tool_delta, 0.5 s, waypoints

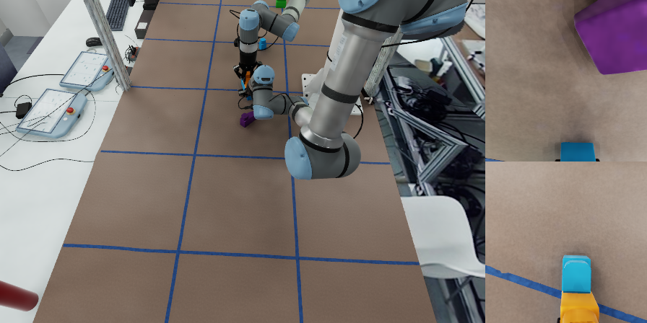R 29 926 1104, 0 100 0, 97 0 26, 28. L 40 968 1055, -15 82 55, -96 0 -26, 32. Camera 993, 0 82 57, 100 -1 0

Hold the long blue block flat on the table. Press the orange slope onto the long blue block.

R502501509500500500472 L500500500500500500468
